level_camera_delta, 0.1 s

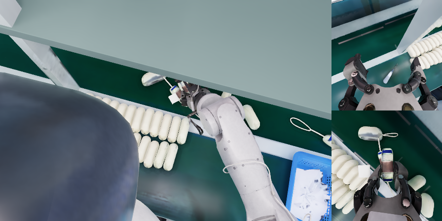R 75 872 336, -29 76 58, 88 -2 48, 30. L -470 730 355, 51 57 65, 79 -1 -61, 121. Camera 961, 0 96 29, 100 0 0

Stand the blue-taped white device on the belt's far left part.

R426495518501502502470
